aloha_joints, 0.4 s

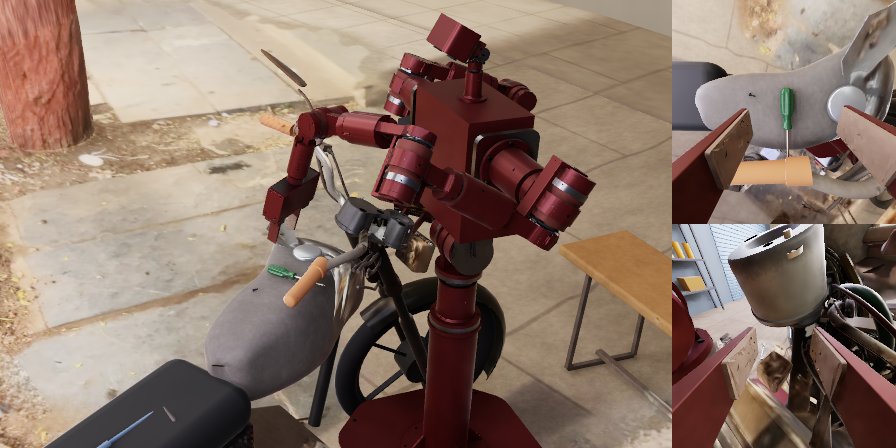R joints 21 -93 -91 -113 116 48 -141, 88 -149 928, 72 65 -24, 67 -74 0, 40. L joints -33 92 22 -75 -124 63 -19, 478 48 1081, 17 -23 -96, -77 -64 2, 64. Camera 876 1676 1980, -27 -84 -47, -95 31 0
[-0.571, 1.614, 0.389, -1.313, -2.161, 1.097, -0.324, 0.87, 0.363, -1.617, -1.590, -1.974, 2.019, 0.832, -2.467, 0.55]

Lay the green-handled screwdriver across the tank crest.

done
